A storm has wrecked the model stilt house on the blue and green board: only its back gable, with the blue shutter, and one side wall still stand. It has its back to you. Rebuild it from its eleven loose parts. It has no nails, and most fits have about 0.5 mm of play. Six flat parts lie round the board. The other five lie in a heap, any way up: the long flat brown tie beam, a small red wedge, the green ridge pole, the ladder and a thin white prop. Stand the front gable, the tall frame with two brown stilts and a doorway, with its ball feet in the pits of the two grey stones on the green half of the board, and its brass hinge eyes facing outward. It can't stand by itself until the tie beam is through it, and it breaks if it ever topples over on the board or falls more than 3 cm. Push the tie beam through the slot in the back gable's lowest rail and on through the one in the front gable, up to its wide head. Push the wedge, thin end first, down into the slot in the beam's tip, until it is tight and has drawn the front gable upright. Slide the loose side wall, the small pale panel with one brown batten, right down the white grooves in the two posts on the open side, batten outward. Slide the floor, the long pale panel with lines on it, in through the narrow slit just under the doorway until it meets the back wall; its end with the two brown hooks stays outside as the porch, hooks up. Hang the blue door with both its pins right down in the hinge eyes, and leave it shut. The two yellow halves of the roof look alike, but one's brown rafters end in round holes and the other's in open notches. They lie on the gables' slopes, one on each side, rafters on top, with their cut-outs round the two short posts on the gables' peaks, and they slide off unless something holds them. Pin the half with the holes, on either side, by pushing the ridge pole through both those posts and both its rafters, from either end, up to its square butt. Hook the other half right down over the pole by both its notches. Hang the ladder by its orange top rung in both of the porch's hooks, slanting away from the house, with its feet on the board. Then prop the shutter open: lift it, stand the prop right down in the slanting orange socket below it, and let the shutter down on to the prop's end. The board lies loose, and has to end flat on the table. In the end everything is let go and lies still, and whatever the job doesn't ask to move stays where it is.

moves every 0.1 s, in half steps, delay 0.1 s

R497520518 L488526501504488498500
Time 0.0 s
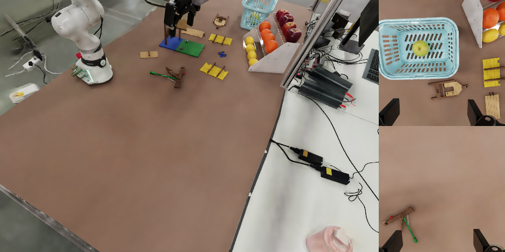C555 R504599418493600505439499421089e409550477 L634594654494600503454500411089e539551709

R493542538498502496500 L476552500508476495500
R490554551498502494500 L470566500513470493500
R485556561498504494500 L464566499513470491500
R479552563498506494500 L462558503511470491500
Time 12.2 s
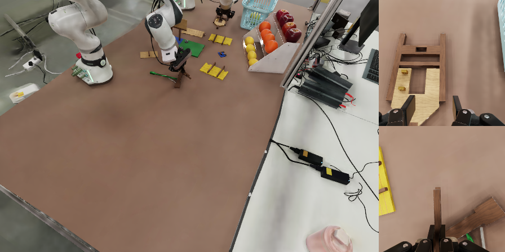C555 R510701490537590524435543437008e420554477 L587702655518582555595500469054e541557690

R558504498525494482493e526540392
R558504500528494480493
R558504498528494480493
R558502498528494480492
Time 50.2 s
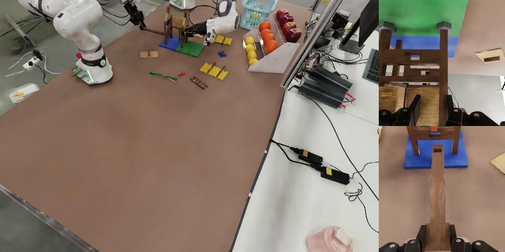C555 R437702604552582476461498408032e320623535 L506685569416542534462500407037e554610653

R506482504506494500490
R506484504506494500490e504446496
R508484503504494500490e506444496
R508484503504494500490
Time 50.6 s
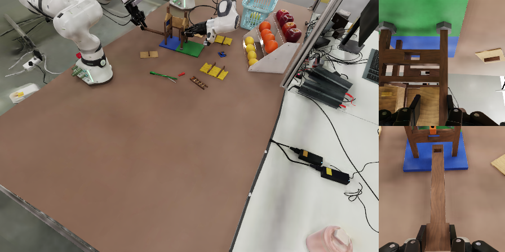C555 R439702604552582476460499408032e321622536 L506685569416542534462500407037e554610653

R504482502504494500490
R504482504506492500490
R500482506504492500490
R495482508504492500490
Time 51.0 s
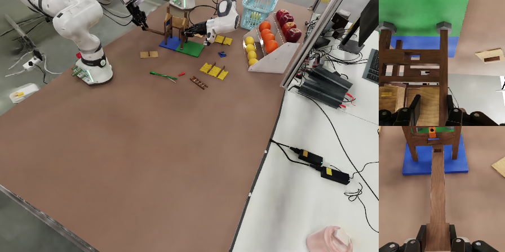C555 R441702603552582476460499409032e322620537 L506685569416542534462500407037e554610653

R493484508504492500490
R493482510504492500490
R493482510504492500490
R493482510504492500490
R492486505504492502490
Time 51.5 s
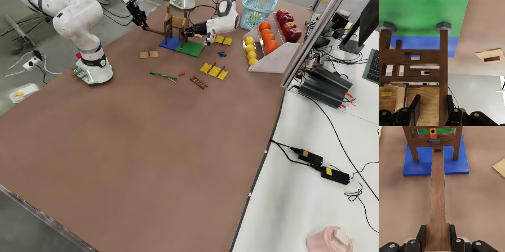C555 R441702603552582477460500408032e322619537 L506685569416542534462500407037e554610653

R490490503502494502490
R490494499
R492498497
R496500498
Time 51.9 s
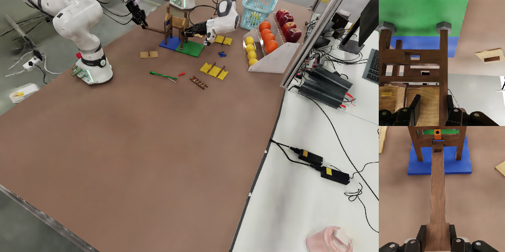C555 R440700604552583479463500407032e322615536 L506685569416542534462500407037e554610653

hold
R504500500
R506500500
R508498503
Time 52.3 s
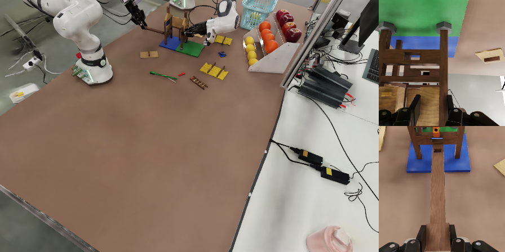C555 R439700604552583480463500407032e322615535 L506685569416542534462500407037e554610653

R508498503
R508498503
R506498502
R506498502
R504498502
R502498504
R500500504
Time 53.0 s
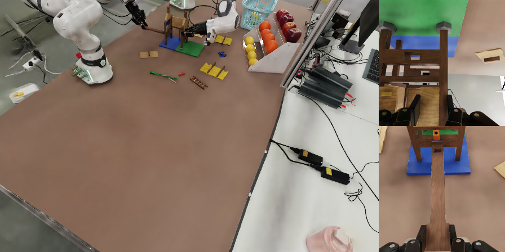C555 R440700603553582479463500407032e322616535 L506685569416542534462500407037e554610653

R498500506
R498500506
R498500504
hold
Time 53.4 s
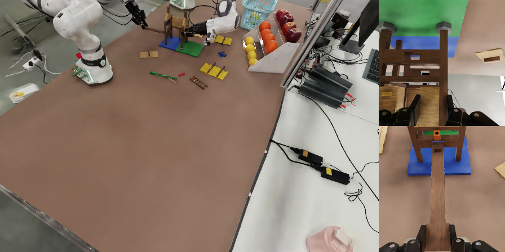C555 R440700604553582479464500407032e322616535 L506685569416542534462500407037e554610653

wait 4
R502502502502502500490
R504502502
R506502502
R510502501
R510502501
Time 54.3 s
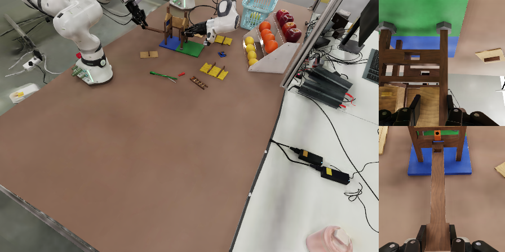C555 R440700604553582480463501407032e322616536 L506685569416542534462500407037e554610653

R510502499
R508502501
R508502501
R508502501
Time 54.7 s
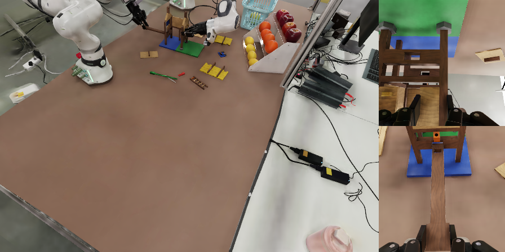C555 R441700603553583479462501407032e322616536 L506685569416542534462500407037e554610653

R508502501
R508502501
R508502501
R508502501
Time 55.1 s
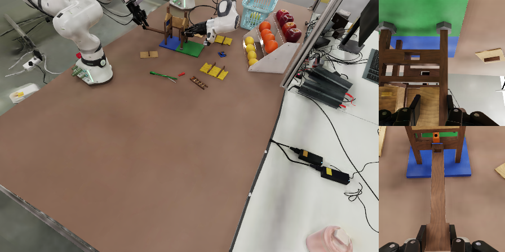C555 R442700603552583479462501408032e322616537 L506685569416542534462500407037e554610653

R508502501
R506502498
R504502498
hold
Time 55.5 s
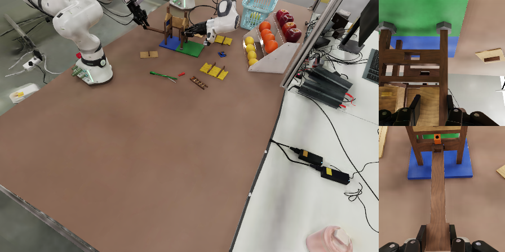C555 R443700603553582480462501407032e323616537 L506685569416542534462500407037e554610653

hold
hold
hold
hold
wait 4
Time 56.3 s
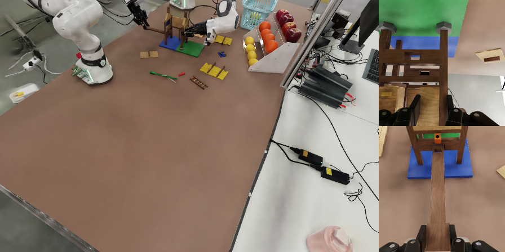C555 R443700603553583480463501407032e323616537 L506685569416542534462500407037e554610654

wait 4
R504498498
R506498496
R510498495
R512498495
R515498493
R515498493
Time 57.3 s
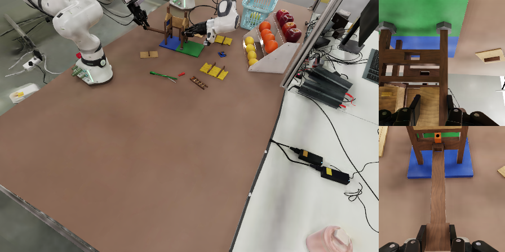C555 R443700603553583480463501407032e323616537 L506685569416542534462500407037e554610654

R515498493
R515498493
R513498493
R513498493
R513498493
R513498493
R513498493
R513498493
R513498493
R513498493
R513498493
R513498493
R513498493
R504500498
R498502502
R492504505500502500490
R487504509
R489504509
R489504509
R491504507
R496504506
R498504506
R500504504
R502504502
R506504502
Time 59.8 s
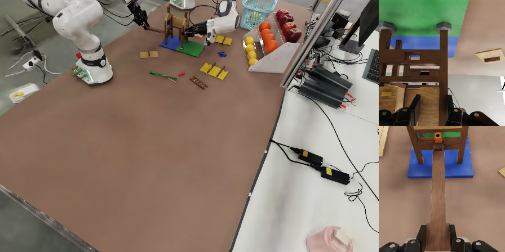C555 R443701603553583481464501407032e323616537 L507685569416542534462500407037e554610654

R506502502
R506502502
R506502502
R506502502
R506502502
R502502502
R492502503
R481504507
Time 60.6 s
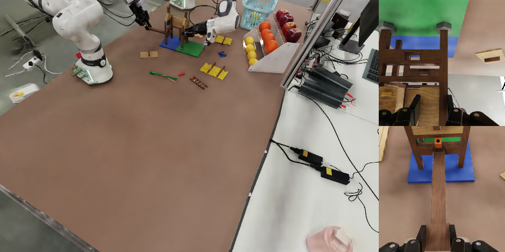C555 R447701603553582480463502407032e324616538 L507685569416542534462500407037e554610654

R479504506
R479502506
R479502506
R481502507
R486500505
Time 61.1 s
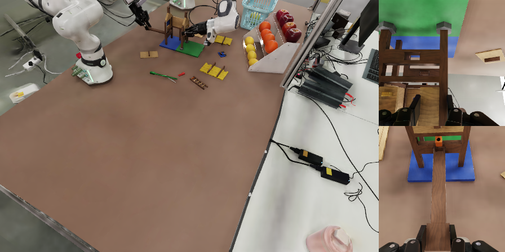C555 R445701603553582481464502407032e324616538 L507685569416542534462500407037e554610654

R492500499
R498498498
R502498496
R502498496
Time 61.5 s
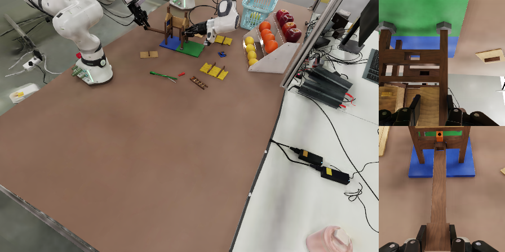C555 R444701604553583481463502407032e323616538 L507685569416542534462500407037e554610654

R502498496
R504498496
R504498494
R504498494
R504498494
R504498494
R506496494502500502490
R508496495502498504490
R513496493
R515496491
R519498489 L496502500
R521500488
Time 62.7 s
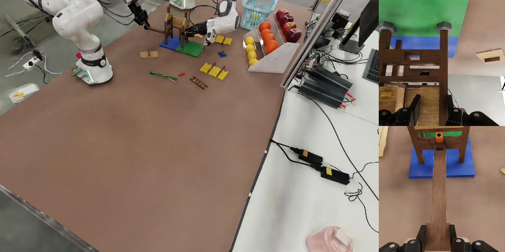C555 R444701604552583481462502407032e324615538 L507685569416542534462500407037e554610654

R521500486
R521502486
R521502488
R521502488
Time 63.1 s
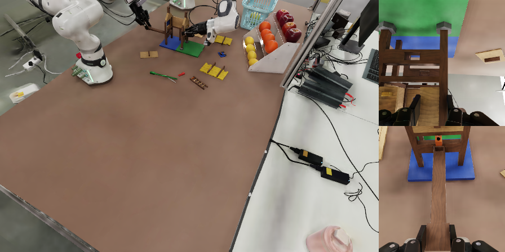C555 R446700603551583480462501408032e325615539 L507685569416542534462500407037e554610654

R519502489
R515502491
R511502491502494500490
R511502493502494500490
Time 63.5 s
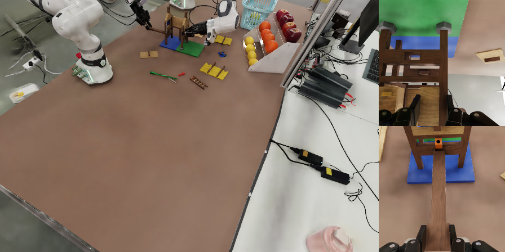C555 R447700603551583480462501408032e325615540 L507685569416542534462500407037e554610654

R509502493502494500490
R508502495
R504502498
hold
